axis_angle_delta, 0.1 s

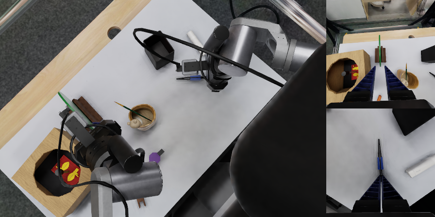R 248 -227 14, 12 12 -98, 70 -71 0, 6. L 372 124 162, 65 -4 -76, -7 -100 -1, 29. Camera 176 60 995, 11 -12 -99, -74 -68 0

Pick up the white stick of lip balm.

right position: 0.0 0.0 0.0; rotation: 0.00 -0.05 1.00 0.4; gripper: 4.0
left position: 0.0 0.0 0.0; gripper: 3.0
